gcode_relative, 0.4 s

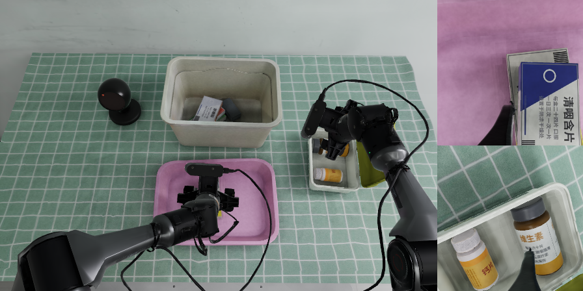R 405 -286 167, 40 -3 -92, 84 -38 38, 57. L 273 21 82, 51 -4 -86, -7 -100 1, 71. Camera 5 -3 862, 46 0 -89, 0 -100 0

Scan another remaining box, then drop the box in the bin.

T1 G91 G1 X0.0 Y0.0 Z0.0 A0.0 B0.0 C0.0 S56.9
T2 G91 G1 X4.0 Y0.1 Z-12.7 A0.0 B0.0 C0.0 S69.8
